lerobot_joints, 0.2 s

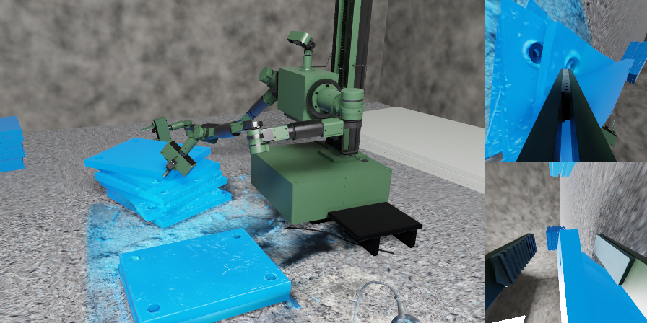R joints 121 -56 -60 -42 90 54 2, 662 -738 240, 97 17 -17, -17 -3 -98, 74. L joints 3 93 20 -67 -69 36 -133, 655 -73 246, 45 -45 -77, 57 -51 64, 0. Camera 938 1742 965, -32 -88 -34, -94 34 0
{"right_j1.pos": 120.9, "right_j2.pos": -55.6, "right_j3.pos": -60.5, "right_j4.pos": -41.7, "right_j5.pos": 90.4, "right_j6.pos": 53.8, "right_j7.pos": 1.9, "right_grip.pos": 86, "left_j1.pos": 3.0, "left_j2.pos": 92.8, "left_j3.pos": 19.9, "left_j4.pos": -67.2, "left_j5.pos": -68.6, "left_j6.pos": 36.5, "left_j7.pos": -133.3, "left_grip.pos": 0}

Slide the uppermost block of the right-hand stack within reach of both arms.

{"right_j1.pos": 120.9, "right_j2.pos": -55.6, "right_j3.pos": -60.5, "right_j4.pos": -41.7, "right_j5.pos": 90.4, "right_j6.pos": 53.8, "right_j7.pos": 1.9, "right_grip.pos": 84, "left_j1.pos": 3.9, "left_j2.pos": 94.6, "left_j3.pos": 20.4, "left_j4.pos": -64.1, "left_j5.pos": -69.4, "left_j6.pos": 36.3, "left_j7.pos": -132.2, "left_grip.pos": 0}
